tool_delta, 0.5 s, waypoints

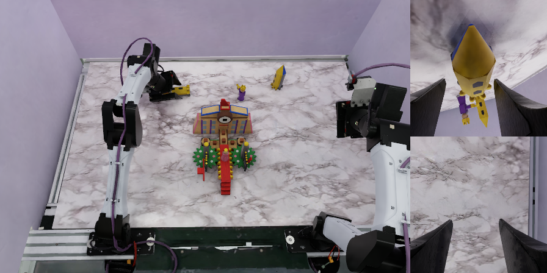R 422 720 451, 11 70 70, 98 -17 2, 56. L -105 912 727, 32 91 25, -7 -24 97, 57. Camera 944, 0 87 50, 100 0 0

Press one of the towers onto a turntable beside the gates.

R500500500500500500501 L497506513497501501501
